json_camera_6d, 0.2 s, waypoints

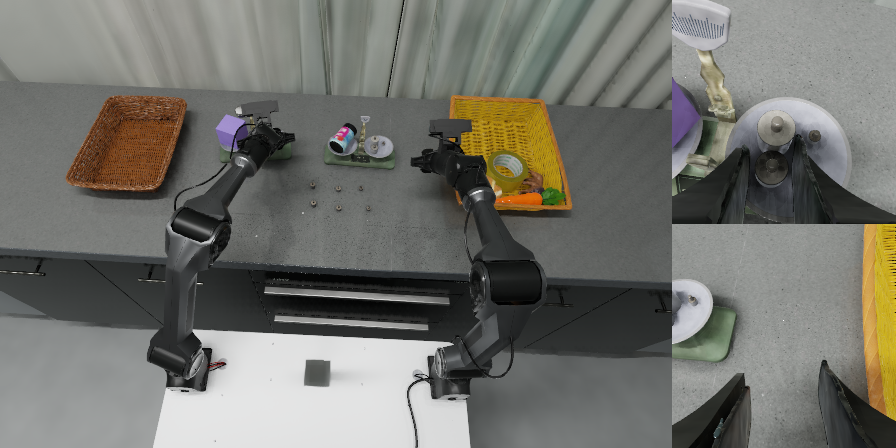R 239 -161 980, -6 -26 97, 100 -2 5, 36. L -186 -228 1073, -16 -25 96, 98 -15 12, 26. Camera 882, 2 -50 -86
{"right": {"position": [0.239, -0.161, 0.980], "rotation": [-0.005, -0.966, -0.257, 0.998, -0.019, 0.053], "gripper": 0.036}, "left": {"position": [-0.186, -0.228, 1.073], "rotation": [-0.117, -0.956, -0.268, 0.981, -0.153, 0.120], "gripper": 0.026}}

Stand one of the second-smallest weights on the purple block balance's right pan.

{"right": {"position": [0.239, -0.161, 0.980], "rotation": [-0.006, -0.966, -0.257, 0.998, -0.021, 0.053], "gripper": 0.037}, "left": {"position": [-0.183, -0.235, 1.045], "rotation": [-0.121, -0.943, -0.309, 0.982, -0.160, 0.104], "gripper": 0.025}}
